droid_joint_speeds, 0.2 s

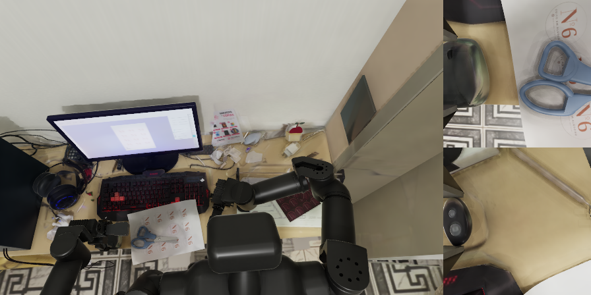R joints -72 -19 108 -112 26 31 75, 321 36 31, 12 0 -99, 34 94 4, 56. L joints -112 121 -136 -119 -22 6 -70, 206 504 41, 0 0 -100, -100 0 0, 71. Camera 28 35 1166, 44 -1 -90, -6 -100 -2

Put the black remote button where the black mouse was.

[0.05, 0.02, 0.04, 0.07, 0.02, -0.02, -0.06, 0.61, 0.00, 0.00, 0.00, 0.00, 0.00, 0.00, 0.00, 0.34]
